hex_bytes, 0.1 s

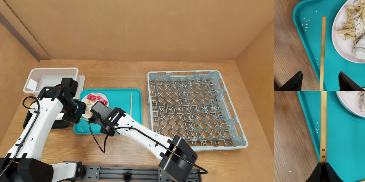R -147 708 170, -31 95 9, 29 0 96, 6. L -284 673 209, 1 100 -3, 28 2 96, 44. Camera 842, 0 88 47, 100 0 0

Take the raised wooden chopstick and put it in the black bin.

800800800800800800FFF7F28108957F78028028BF
